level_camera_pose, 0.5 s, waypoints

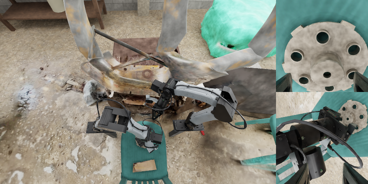R 98 706 195, -40 67 -62, 38 74 55, 41. L 40 923 91, 1 100 0, -83 1 -56, 73. Camera 1362, -1 89 46, 100 1 0
R524676299460567438538574555041 L510731273501600500417501444073

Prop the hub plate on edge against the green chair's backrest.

R524676299460567437538574555040 L509735273499600500417499444072
